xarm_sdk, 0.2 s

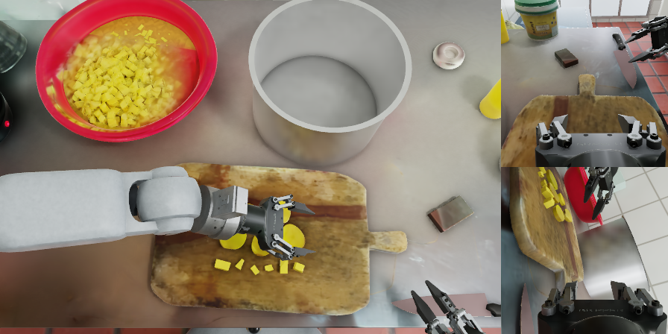R 193 -305 99, 86 48 -15, 29 -23 93, 46. L 299 -108 115, -4 -81 -59, -100 4 1, 71. Camera 152 1 873, 34 1 -94, 0 -100 -1
right.set_servo_cartesian([192.8, -304.8, 98.7, 99.4, -19.9, 116.0])
right.set_gripper_position(387)
left.set_servo_cartesian([299.0, -107.8, 115.0, 179.4, -54.1, -91.9])
left.set_gripper_position(590)

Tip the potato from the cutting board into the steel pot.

right.set_servo_cartesian([172.1, -282.3, 92.8, 97.1, -11.3, 126.6])
right.set_gripper_position(388)
left.set_servo_cartesian([301.3, -172.4, 100.7, 179.9, -53.7, -92.5])
left.set_gripper_position(585)
